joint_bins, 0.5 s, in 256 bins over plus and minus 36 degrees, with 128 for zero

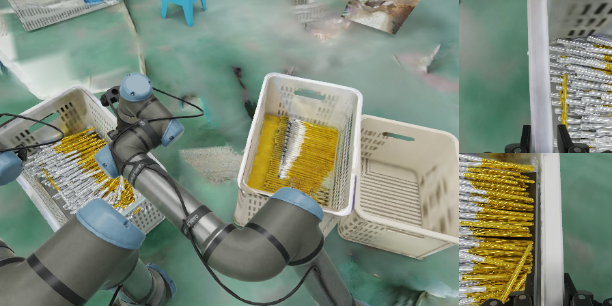R joints -33 -135 -44 -70 95 5, 568 405 274, 14 36 -92, 81 -58 -10, 28. L joints -28 -92 -102 -63 87 7, 390 701 264, 17 18 -97, 81 -58 4, 28. Camera -2 -7 1143, 54 6 -84, 16 -99 3

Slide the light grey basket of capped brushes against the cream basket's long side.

128 128 128 128 128 128 40 128 128 127 129 128 128 47
